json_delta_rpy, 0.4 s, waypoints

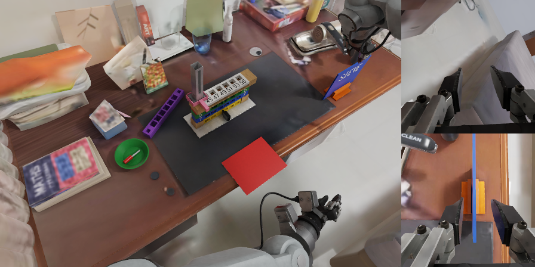R 602 -448 195, 6 -50 -87, -99 -12 0, 34. L 271 -138 59, 19 -88 -43, -41 -47 78, 32. Camera 231 308 814, 47 -22 -86, -44 -90 -1

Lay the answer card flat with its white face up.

{"right": {"position": {"x": -0.1, "y": 0.0, "z": -0.4}, "rotation": {"roll": 0.2, "pitch": 0.0, "yaw": 0.0}}, "left": {"position": {"x": 24.2, "y": 37.4, "z": -18.6}, "rotation": {"roll": -7.5, "pitch": 4.2, "yaw": 11.3}, "grip": 0.31}}
